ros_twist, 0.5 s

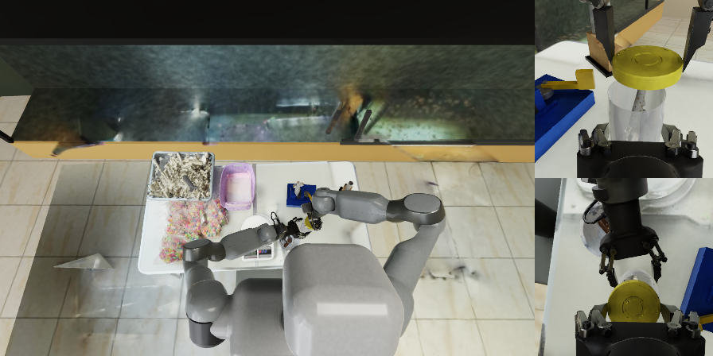R 401 -145 139, -2 1 -100, 98 21 -1, 74. L 407 -133 42, 33 -77 -54, -92 -40 1, 71. Camera 30 57 1448, 42 2 -91, 1 -100 -1

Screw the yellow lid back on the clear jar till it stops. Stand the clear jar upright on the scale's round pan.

right_twist: {linear: {x: 0.006, y: 0.013, z: -0.017}, angular: {x: 0.00, y: -0.02, z: 0.01}}
right_gripper: {position: 0.034}
left_twist: {linear: {x: 0.000, y: 0.000, z: 0.000}, angular: {x: 0.00, y: 0.00, z: 0.00}}
left_gripper: {position: 0.030}
